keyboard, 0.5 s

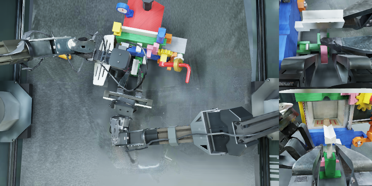R -22 634 120, 21 0 98, 98 0 -21, 21. L -54 666 131, 61 78 -14, -22 0 -98, 23. Camera 719, -1 100 8, 100 1 0

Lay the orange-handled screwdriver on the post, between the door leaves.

R> a1 r11 s57 j2 L> a51 r40 s6 i2 e1 j9 z6
